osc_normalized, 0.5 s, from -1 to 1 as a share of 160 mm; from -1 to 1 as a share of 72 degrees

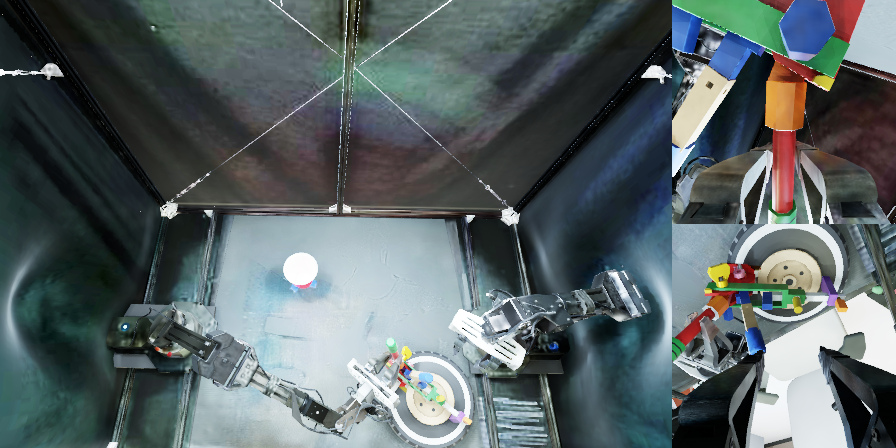R -89 -283 309, -21 12 -97, -57 -82 3, 42. L -68 -145 182, 71 -69 -11, 61 69 -40, 12. Camera -213 27 1238, 44 -1 -90, 1 -100 2

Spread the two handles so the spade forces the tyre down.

[0.040, -0.043, -0.208, -0.015, 0.051, -0.141, -0.32, 0.000, 0.000, 0.000, 0.000, 0.000, 0.000, 1.00]
